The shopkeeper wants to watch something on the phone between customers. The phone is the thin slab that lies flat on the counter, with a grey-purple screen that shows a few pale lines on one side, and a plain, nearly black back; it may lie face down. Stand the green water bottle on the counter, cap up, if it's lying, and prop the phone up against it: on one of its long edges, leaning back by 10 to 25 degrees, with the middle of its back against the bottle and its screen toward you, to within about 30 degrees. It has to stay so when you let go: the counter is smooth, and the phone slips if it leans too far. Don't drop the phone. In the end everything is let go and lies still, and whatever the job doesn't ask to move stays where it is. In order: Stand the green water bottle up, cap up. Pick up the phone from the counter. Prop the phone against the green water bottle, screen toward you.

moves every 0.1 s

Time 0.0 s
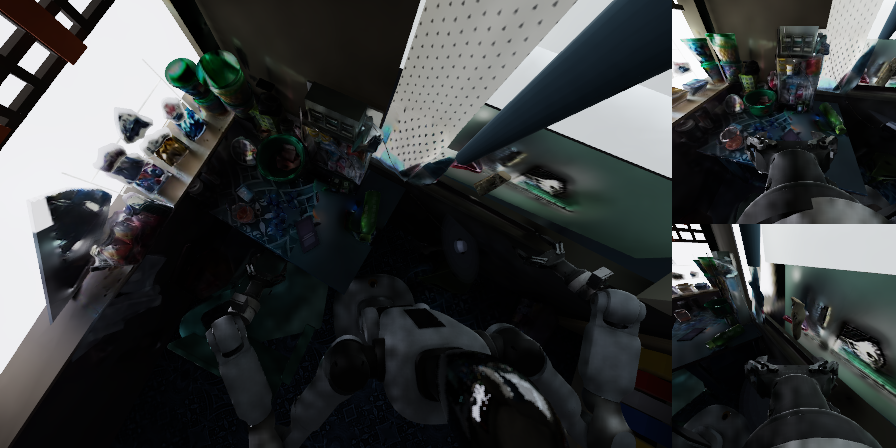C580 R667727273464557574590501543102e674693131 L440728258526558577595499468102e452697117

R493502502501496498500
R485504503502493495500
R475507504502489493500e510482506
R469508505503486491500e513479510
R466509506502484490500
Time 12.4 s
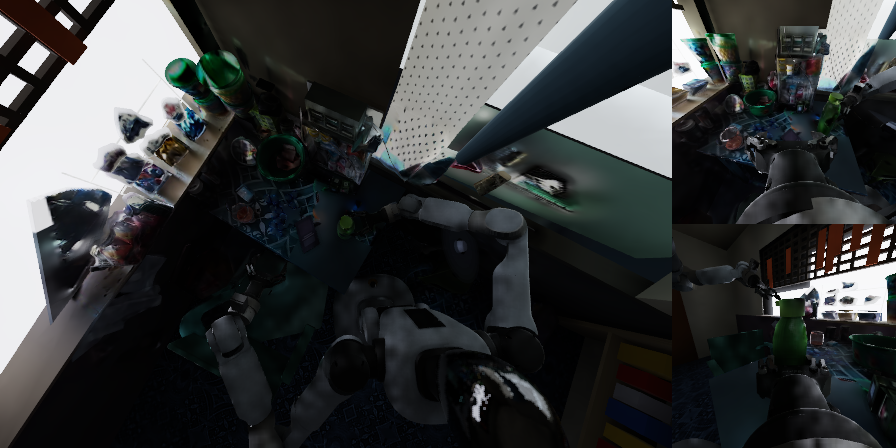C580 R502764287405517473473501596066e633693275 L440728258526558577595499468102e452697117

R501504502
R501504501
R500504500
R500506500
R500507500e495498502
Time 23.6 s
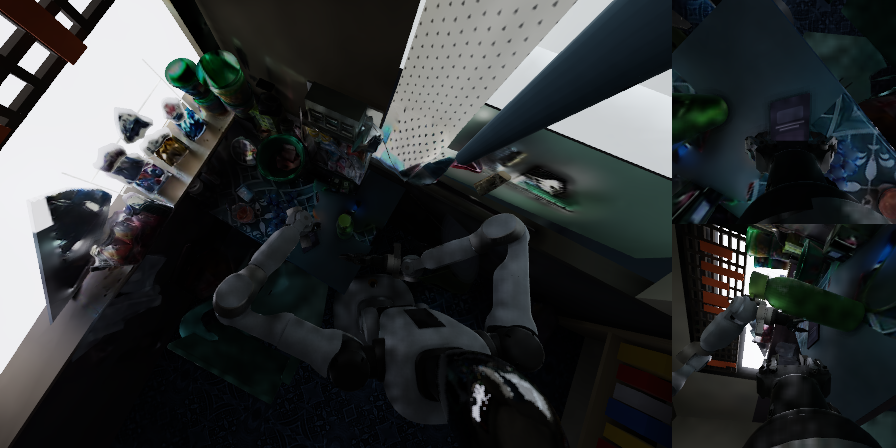C580 R499765258402514516517596521049e637698273 L460799287500600501405500470097e425671221

L500497499500500500460
L500499499500500500460
L500501498500500500460
L500501498500500500460
L500501498499500500460
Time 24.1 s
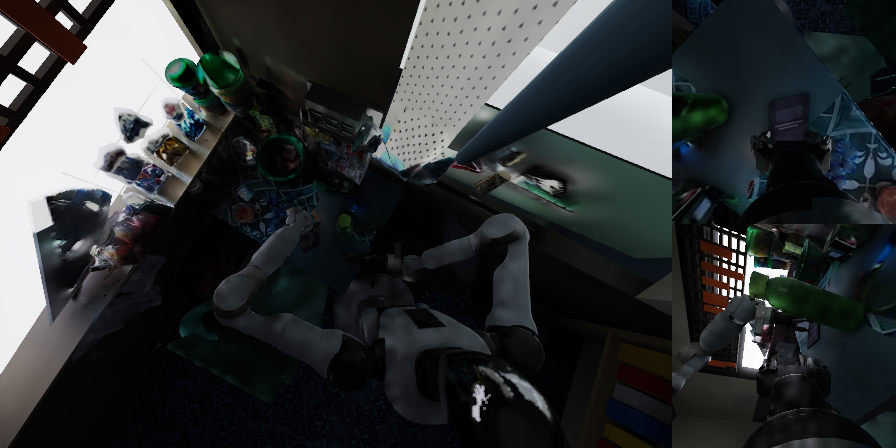C580 R499765258402514516517596521049e637698273 L460799287500600501405500469087e424670220

L501490497500500499490
L503479496500499499490
L510467493503495497490
L518461490506493495490
L523462483508490493490
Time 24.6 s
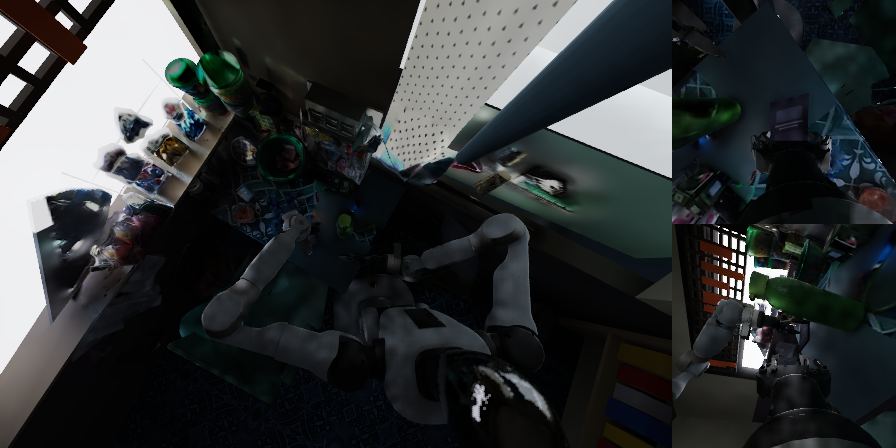C580 R499765258402514516517596521049e637698273 L463786282504600505408506460087e420670208

L529464479509488491490
L530466476508488491490
L530466478508489491490
L525471484508491493490
L520477487506493494490
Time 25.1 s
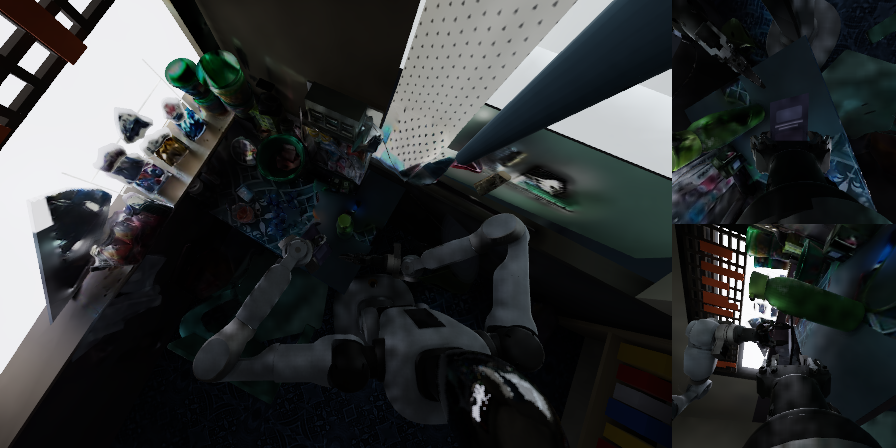C580 R499765258402514516517596521049e637698273 L474772271515597520421524444087e416676183

L512486493504497497490
L505493500
L501496503
L500497503
L501497503
L501497503
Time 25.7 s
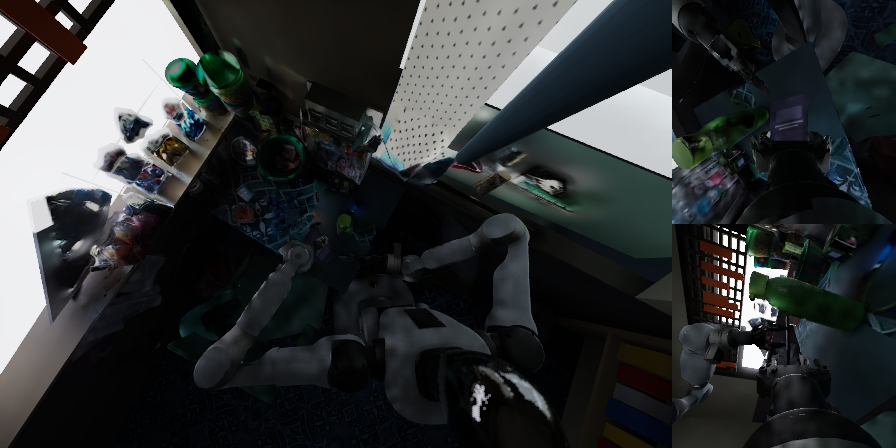C580 R499765258402514516517596521049e636698273 L476770270517596522422527443087e417678178

L501498502
hold
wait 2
R495501501
R489501501501500499500
R482502502501499498500
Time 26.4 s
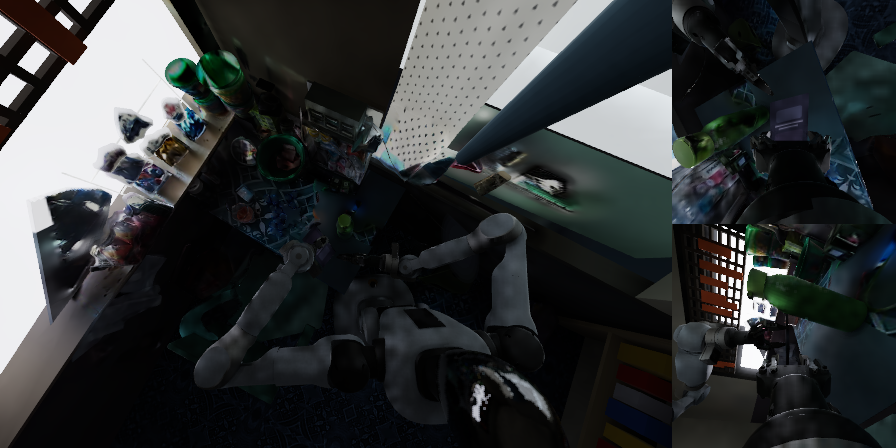C580 R496766258402515516518596522049e634698274 L476769270516596523422527443087e417678178

R477501503
R476501505
R476503503
R479503502
R483502502
